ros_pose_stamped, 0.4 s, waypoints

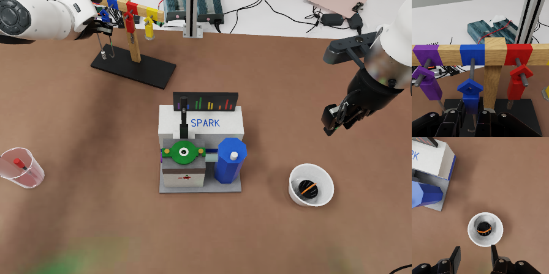R 345 -314 324, 0 0 -100, 37 -93 0, 46. L 738 272 224, 74 -25 -62, -32 -95 -1, 20. Camera 12 5 848, 49 -5 -87, 1 -100 7
right_pose: {position: {x: 0.3452, y: -0.3141, z: 0.3244}, orientation: {x: -0.982, y: -0.188, z: -0.002, w: 0.001}}
right_gripper: {position: 0.0463}
left_pose: {position: {x: 0.7380, y: 0.2716, z: 0.2238}, orientation: {x: 0.889, y: -0.148, z: 0.428, w: 0.068}}
left_gripper: {position: 0.0201}

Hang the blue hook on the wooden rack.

right_pose: {position: {x: 0.3454, y: -0.3133, z: 0.3241}, orientation: {x: -0.982, y: -0.187, z: -0.001, w: 0.002}}
right_gripper: {position: 0.0458}
left_pose: {position: {x: 0.7397, y: 0.2706, z: 0.2242}, orientation: {x: 0.888, y: -0.145, z: 0.431, w: 0.068}}
left_gripper: {position: 0.0000}
